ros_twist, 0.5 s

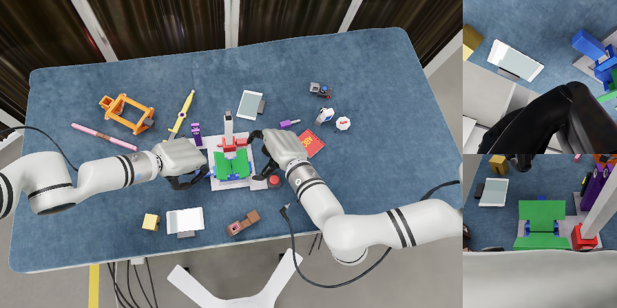R 379 -77 85, 0 76 -65, 100 -1 -1, 85, tips -24 79 127, -34 149 136, -30 86 77, -42 86 60, -61 81 54. L 335 76 94, -53 -14 -84, 50 -85 -17, 0, tips 6 96 101, 31 103 134, 31 83 84, 45 84 67, 61 81 58. Camera 147 10 760, 35 -5 -93, -14 -99 0

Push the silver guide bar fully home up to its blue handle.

right_twist: {linear: {x: 0.000, y: 0.001, z: 0.001}, angular: {x: 0.00, y: 0.00, z: 0.00}}
right_gripper: {position: 0.091}
right_thumb: {thumb_x: 0.000, thumb_y: 0.000, thumb_z: 0.000}
right_index: {index_x: 0.000, index_y: 0.000, index_z: 0.000}
right_middle: {middle_x: 0.000, middle_y: 0.000, middle_z: 0.000}
right_ring: {ring_x: 0.000, ring_y: 0.000, ring_z: 0.000}
right_little: {little_x: 0.000, little_y: 0.000, little_z: 0.000}
left_twist: {linear: {x: 0.033, y: 0.054, z: -0.049}, angular: {x: -0.27, y: 0.00, z: 0.63}}
left_gripper: {position: 0.000}
left_thumb: {thumb_x: 0.000, thumb_y: 0.000, thumb_z: 0.000}
left_index: {index_x: 0.000, index_y: 0.000, index_z: 0.000}
left_middle: {middle_x: 0.000, middle_y: 0.000, middle_z: 0.000}
left_ring: {ring_x: 0.000, ring_y: 0.000, ring_z: 0.000}
left_little: {little_x: 0.000, little_y: 0.000, little_z: 0.000}
